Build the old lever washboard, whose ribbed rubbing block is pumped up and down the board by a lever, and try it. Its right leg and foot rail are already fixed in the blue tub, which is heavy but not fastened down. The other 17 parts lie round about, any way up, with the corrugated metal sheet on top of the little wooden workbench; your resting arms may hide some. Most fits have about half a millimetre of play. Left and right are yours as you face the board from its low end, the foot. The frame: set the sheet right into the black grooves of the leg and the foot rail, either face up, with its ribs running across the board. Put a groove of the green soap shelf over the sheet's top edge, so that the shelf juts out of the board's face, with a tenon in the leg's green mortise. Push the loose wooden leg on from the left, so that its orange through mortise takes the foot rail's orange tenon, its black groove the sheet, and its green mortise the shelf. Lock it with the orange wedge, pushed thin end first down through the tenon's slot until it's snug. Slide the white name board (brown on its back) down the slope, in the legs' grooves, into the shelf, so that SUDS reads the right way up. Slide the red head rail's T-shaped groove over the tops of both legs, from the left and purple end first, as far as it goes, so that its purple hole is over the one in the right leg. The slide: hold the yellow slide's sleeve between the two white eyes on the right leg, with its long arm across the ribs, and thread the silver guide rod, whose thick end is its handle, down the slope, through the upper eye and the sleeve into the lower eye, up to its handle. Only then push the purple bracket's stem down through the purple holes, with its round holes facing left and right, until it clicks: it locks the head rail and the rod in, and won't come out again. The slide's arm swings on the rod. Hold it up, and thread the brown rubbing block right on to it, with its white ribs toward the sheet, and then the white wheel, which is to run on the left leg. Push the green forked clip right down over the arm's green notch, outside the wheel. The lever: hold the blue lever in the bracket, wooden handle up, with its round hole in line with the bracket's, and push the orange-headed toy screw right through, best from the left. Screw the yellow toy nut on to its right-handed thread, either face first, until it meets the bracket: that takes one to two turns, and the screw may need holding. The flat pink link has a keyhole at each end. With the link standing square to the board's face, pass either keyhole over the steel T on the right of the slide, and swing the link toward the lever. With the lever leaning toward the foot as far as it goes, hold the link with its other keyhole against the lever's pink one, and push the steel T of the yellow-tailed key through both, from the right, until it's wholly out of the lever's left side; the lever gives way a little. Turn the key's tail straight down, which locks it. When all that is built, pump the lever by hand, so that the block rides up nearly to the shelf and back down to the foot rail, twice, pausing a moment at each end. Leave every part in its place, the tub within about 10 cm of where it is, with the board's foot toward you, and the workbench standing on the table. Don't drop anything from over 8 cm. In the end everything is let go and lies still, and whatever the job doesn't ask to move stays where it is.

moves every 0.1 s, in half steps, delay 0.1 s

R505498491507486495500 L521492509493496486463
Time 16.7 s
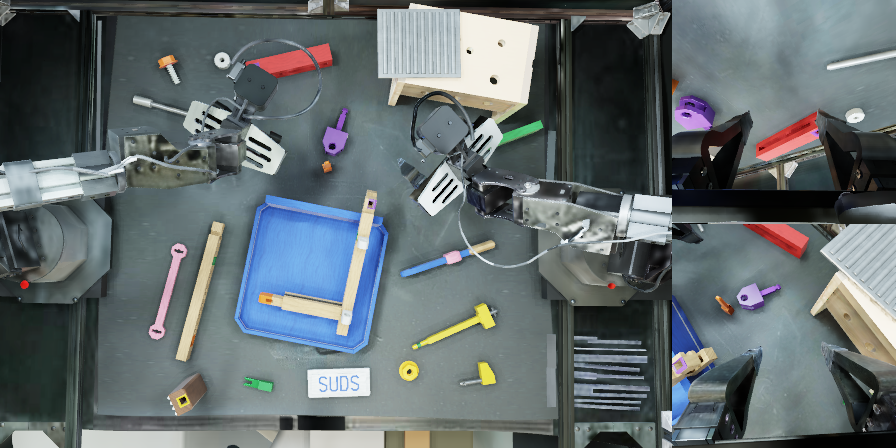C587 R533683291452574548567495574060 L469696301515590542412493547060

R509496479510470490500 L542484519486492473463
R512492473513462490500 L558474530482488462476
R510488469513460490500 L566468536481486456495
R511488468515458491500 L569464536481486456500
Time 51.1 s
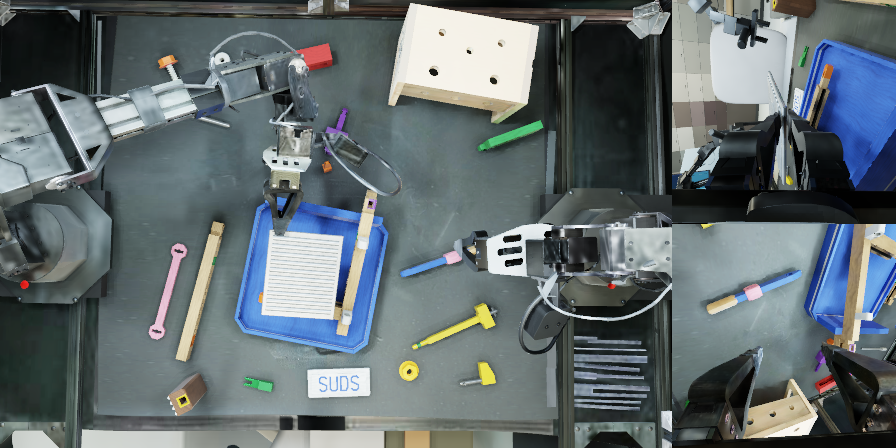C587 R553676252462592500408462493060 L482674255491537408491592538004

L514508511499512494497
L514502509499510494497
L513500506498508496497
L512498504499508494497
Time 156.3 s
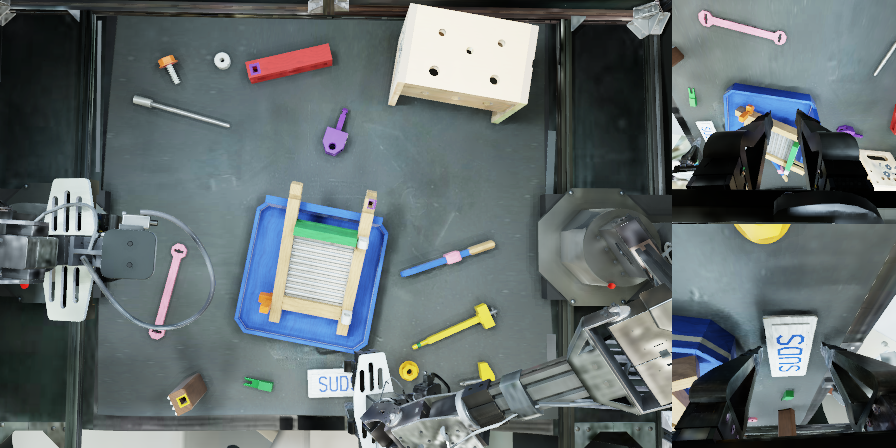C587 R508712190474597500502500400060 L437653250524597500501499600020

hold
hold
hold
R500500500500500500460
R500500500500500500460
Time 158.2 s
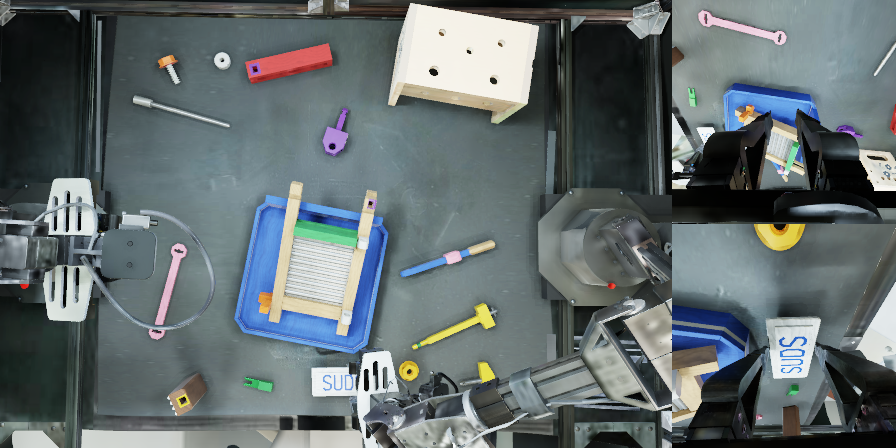C587 R510702194478597503501503400047 L437653250524597500501499600020

R487358544503504505490
R487358554503504505490
R489358558503504505490
R489362564505504507490
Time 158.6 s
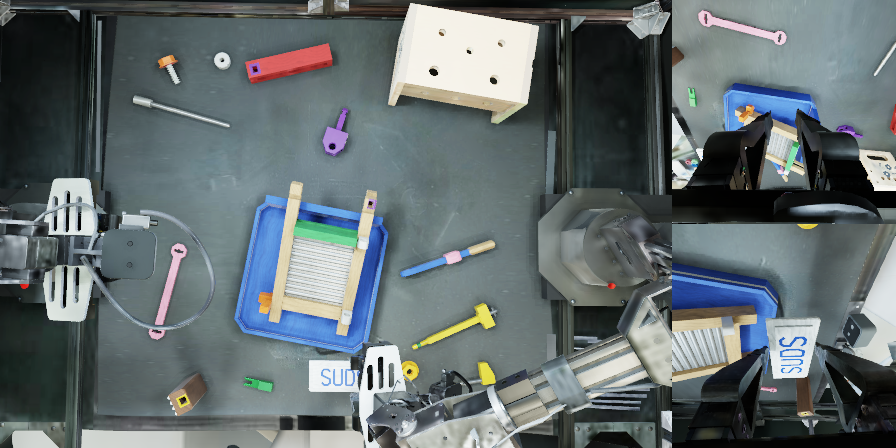C587 R509682203478597507499507400047 L437653250524597500501499600020

R491364568506504505490
R492370573506504505490
R492372579508506506490
R492382589509506505490
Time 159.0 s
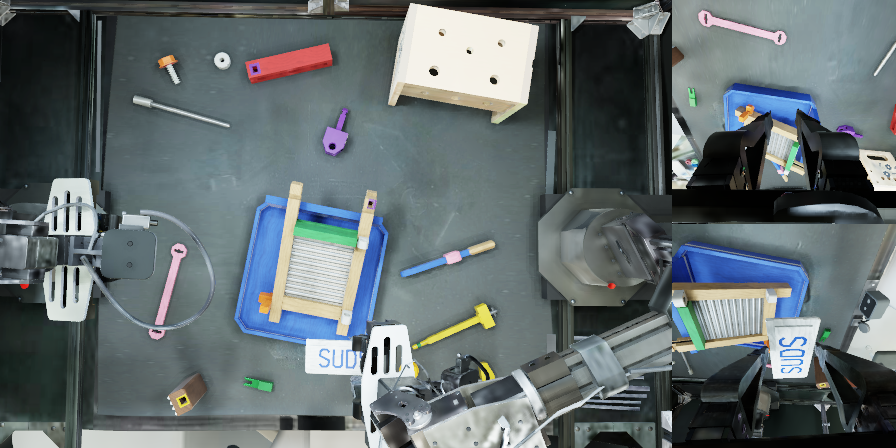C587 R508663215479597512496511401047 L437653250524597500501499600020

R492386595511506506490
R494408593511506506490
R496426587511506506490
R495440581509506505490
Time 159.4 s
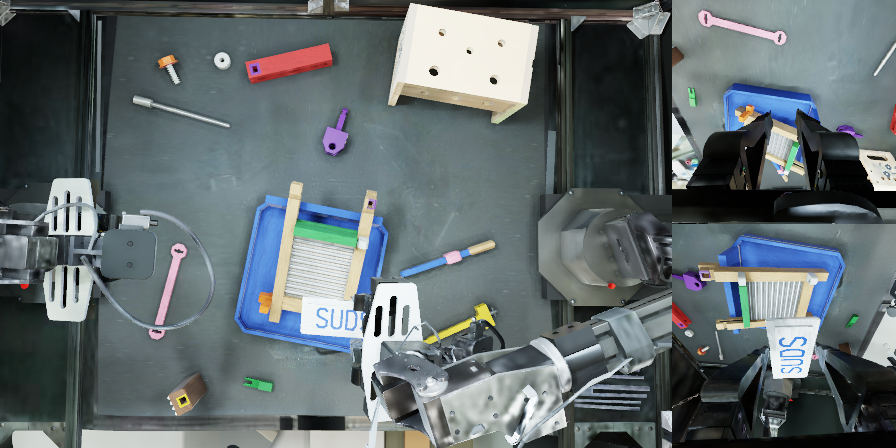C587 R508649231480596519492518402047 L437653250524597500501499600020

R495456581509506505490
R496470587511506506490
R497478586511504506490
R499496584509504505490
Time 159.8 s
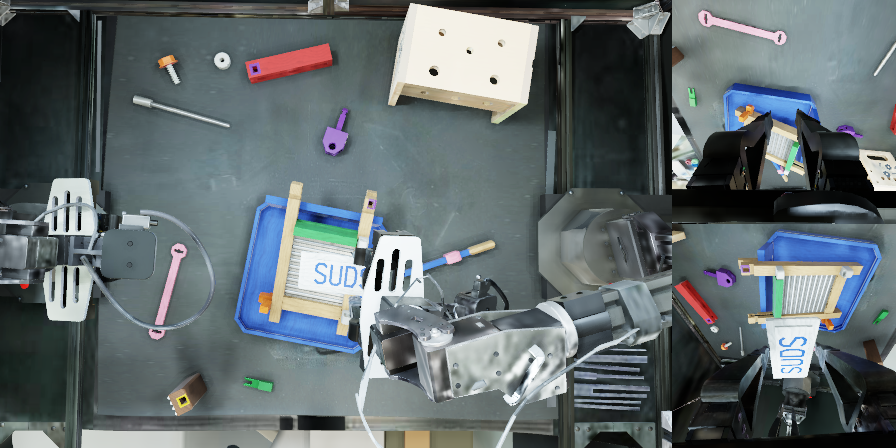C587 R507646245480595525489523403047 L437653250524597500501499600020

R500514582510504503490
R498522581510504503490
R500532575510504503490
R500538570510504503490
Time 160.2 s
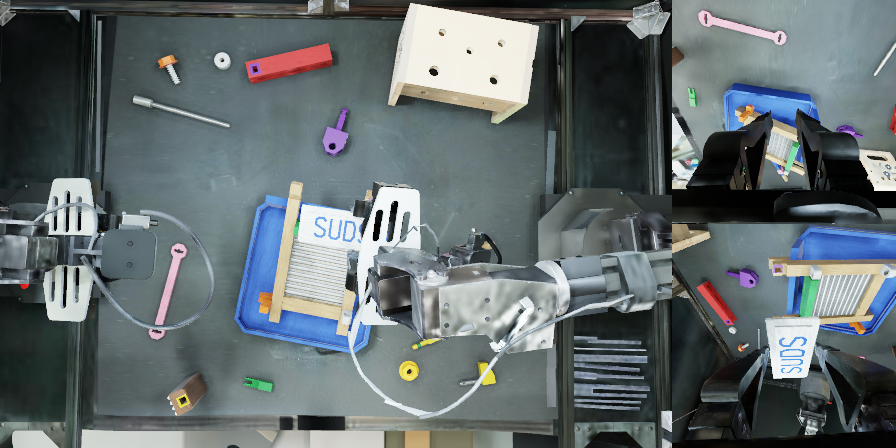C587 R507651259481593530485528405047 L437653250524597500501499600020

R500542570512504502490
R499524546509502502490
R499530543507500501490
R496544543507500501490
